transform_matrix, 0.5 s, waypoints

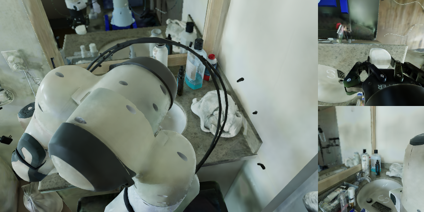R 250 299 44, -2 -1 -100, -4 100 -1, 68. Camera -218 20 867, 67 -10 -74, -15 -99 0
matrix: -0.999 -0.045 -0.016 0.250 -0.045 0.999 -0.012 0.299 0.016 -0.011 -1.000 0.044; gripper: 0.068

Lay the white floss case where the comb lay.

matrix: -0.999 -0.036 -0.001 0.259 -0.036 0.999 -0.003 0.312 0.001 -0.003 -1.000 0.017; gripper: 0.029
